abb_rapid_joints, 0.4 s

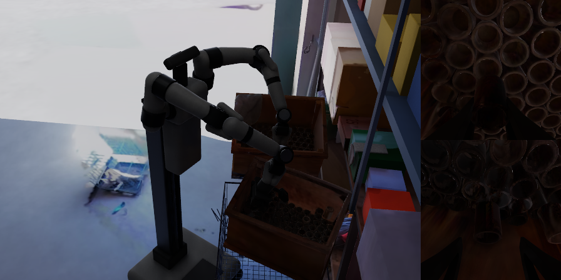R joints -80 -13 -107 -33 83 82 -40, 437 -54 956, -41 -12 -90, 56 -82 -14, 58. L joints -80 57 -105 -94 -25 -22 -69, 332 319 923, -26 37 -89, -44 78 45, 27. Torso joints 706. Base. Camera 1075 -1150 2114, -51 65 -56, 79 61 0
T_ROB_R: MoveAbsJ [-79.6,-13.4,-106.9,-33.1,83.2,82.0,-39.8], vmax, fine, tool0;
T_ROB_R: g_MoveTo 57.6;
T_ROB_L: MoveAbsJ [-80.0,56.6,-105.1,-94.4,-25.1,-21.6,-68.7], vmax, fine, tool0;
T_ROB_L: g_MoveTo 27.1;
Set_torso [705.8];
Set_base [0.0,0.0,0.0];

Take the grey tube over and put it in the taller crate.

T_ROB_R: MoveAbsJ [-74.7,-17.9,-106.9,-26.5,73.4,84.5,-48.7], vmax, fine, tool0;
T_ROB_R: g_MoveTo 58.0;
T_ROB_L: MoveAbsJ [-79.0,56.2,-105.1,-93.7,-25.7,-21.3,-67.9], vmax, fine, tool0;
T_ROB_L: g_MoveTo 23.5;
